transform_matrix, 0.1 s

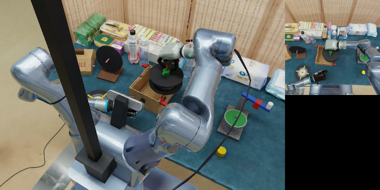R 461 -3 209, -17 1 -99, 8 100 -1, 29, tips -18 96 116, -36 119 140, -40 79 99, -55 78 85, -68 79 71. L 254 44 192, 12 -51 85, 52 -70 -49, 29, tips -6 97 118, 12 119 146, 17 79 86, 33 80 75, 51 81 70. Camera -310 -278 963, 58 31 -76, 47 -88 0
right matrix: -0.983 0.077 -0.166 0.461 0.077 0.997 0.005 -0.003 0.166 -0.008 -0.986 0.209; gripper: 0.029; thumb: -0.018 0.096 0.116; index: -0.036 0.119 0.140; middle: -0.040 0.079 0.099; ring: -0.055 0.078 0.085; little: -0.068 0.079 0.071
left matrix: -0.847 0.518 0.117 0.254 -0.499 -0.703 -0.507 0.044 -0.180 -0.488 0.854 0.192; gripper: 0.029; thumb: -0.006 0.097 0.118; index: 0.012 0.119 0.146; middle: 0.017 0.079 0.086; ring: 0.033 0.080 0.075; little: 0.051 0.081 0.070

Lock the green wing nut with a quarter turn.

right matrix: -0.982 0.088 -0.168 0.462 0.088 0.996 0.008 -0.014 0.168 -0.007 -0.986 0.212; gripper: 0.036; middle: -0.040 0.079 0.098
left matrix: -0.847 0.518 0.116 0.254 -0.499 -0.703 -0.507 0.044 -0.181 -0.487 0.854 0.192; gripper: 0.036; thumb: -0.006 0.097 0.117
